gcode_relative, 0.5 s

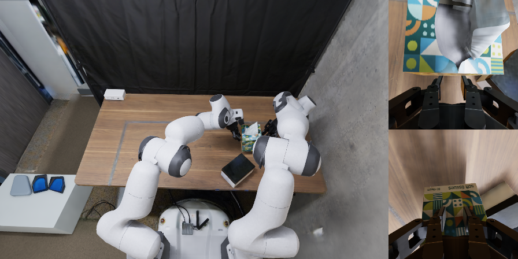R 583 -398 143, -10 52 -85, -99 3 13, 28. L 582 -251 127, -16 -48 -86, -99 3 17, 28. Camera -128 -2 1236, 56 1 -83, 2 -100 0

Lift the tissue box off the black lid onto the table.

T1 G91 G1 X2.8 Y-1.6 Z-15.1 A0.3 B-0.1 C-0.7 S28.0
T2 G91 G1 X3.5 Y-1.9 Z-15.1 A0.3 B-0.3 C-0.7 S28.0
